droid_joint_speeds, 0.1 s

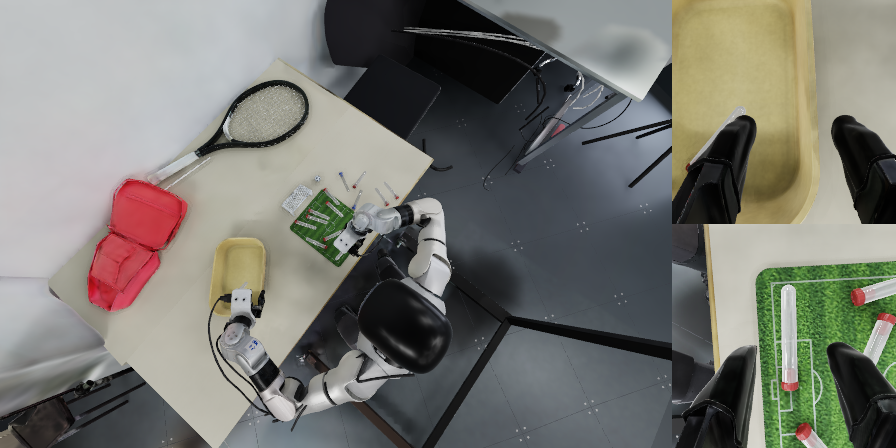R joints -38 -63 26 -36 17 59 65, 211 -99 58, 2 50 -87, 100 -6 -1, 41. L joints -47 65 -18 5 -23 43 -59, 346 193 98, 42 -50 -75, -81 -58 -7, 41. Camera 162 23 880, 15 -19 -97, -79 -61 0

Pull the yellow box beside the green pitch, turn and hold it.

[0.00, 0.00, 0.00, 0.00, 0.00, 0.00, 0.00, 0.52, -0.16, -0.12, -0.29, -0.22, 0.16, 0.54, 0.21, 0.63]
